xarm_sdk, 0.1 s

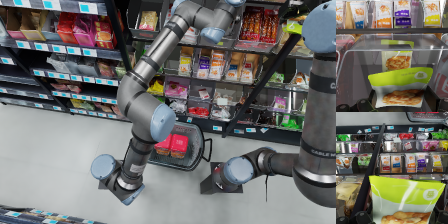R 359 -380 1387, 48 -6 -88, 14 99 1, 77. L 637 -231 1177, 60 -9 -79, 14 99 -1, 76. Camera -171 -4 1775, 47 2 -88, 3 -100 -1
right.set_servo_cartesian([359.3, -380.1, 1387.0, 179.4, 28.8, 171.6])
right.set_gripper_position(745)
left.set_servo_cartesian([637.1, -230.6, 1176.6, -179.6, 37.4, 172.0])
left.set_gripper_position(736)

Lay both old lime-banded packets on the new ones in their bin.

right.set_servo_cartesian([359.4, -380.1, 1386.9, 179.4, 28.8, 171.6])
right.set_gripper_position(740)
left.set_servo_cartesian([660.7, -233.4, 1161.4, -179.7, 39.7, 172.0])
left.set_gripper_position(733)
